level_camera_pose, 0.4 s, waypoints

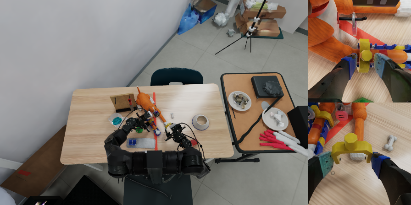R 85 1216 432, -48 43 76, 83 -6 56, 51. L -48 1232 477, 57 74 36, 54 -1 -84, 23. Camera 1276, -1 89 46, 100 1 0
R521804358452543576583494556051 L488808369557574536554499416023

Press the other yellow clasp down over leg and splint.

R518803357448544573579493560010 L488808369557574536554500416023
